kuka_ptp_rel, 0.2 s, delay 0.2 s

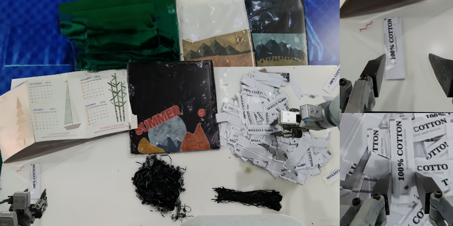R joints -42 47 -10 60 -8 10 -62, 398 -266 22, 0 50 -87, 100 -1 0, 30. L joints 111 -67 -55 -89 -20 9 24, 203 485 48, 64 -1 -77, -1 -100 1, 55. Camera 102 71 1408, 25 0 -97, -1 -100 0

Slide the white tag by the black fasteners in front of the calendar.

R: PTP_REL {A1 -1.44, A2 -1.90, A3 0.71, A4 4.91, A5 1.22, A6 -2.77, A7 -0.43}
R: GRIP(25.7)
L: PTP_REL {A1 -0.05, A2 4.97, A3 2.78, A4 -2.37, A5 3.05, A6 -1.51, A7 4.45}
L: GRIP(56.1)
